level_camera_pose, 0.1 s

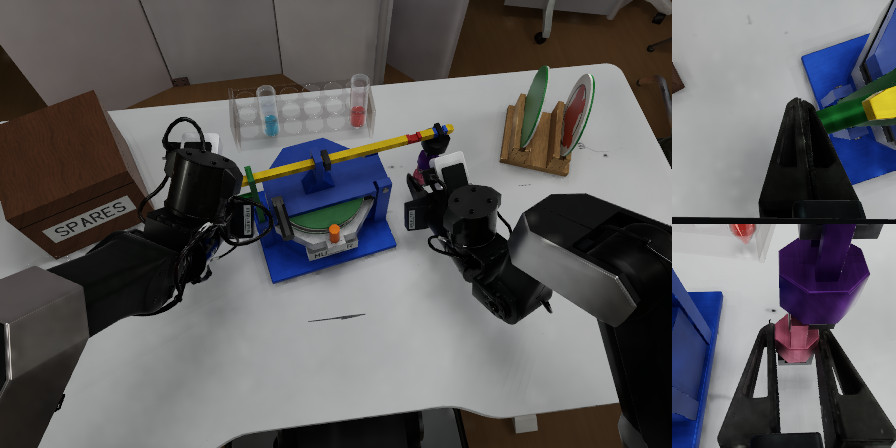R 131 666 415, -29 34 89, 95 0 31, 22. L -153 589 330, 0 71 70, 100 1 -1, 0. Camera 721, 0 89 45, 100 0 0
R533666354471534589595500531022 L462647333500571570600501499000

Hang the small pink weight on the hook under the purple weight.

R534666354471535589595500531000
